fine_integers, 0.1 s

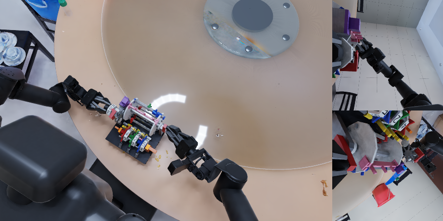R 323 -147 188, 33 91 -27, 64 0 77, 17. L 268 141 176, 1 -97 26, -100 0 5, 26. Camera 162 -221 1010, 26 16 -95, 52 -85 0
32267,-14666,18797,-11219,-20816,-17819,1742,26799,14091,17583,10431,-9783,12932,2599

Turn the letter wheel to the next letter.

32267,-14666,18797,-11214,-20820,-17819,0,26728,14170,17591,11353,-8460,11812,0
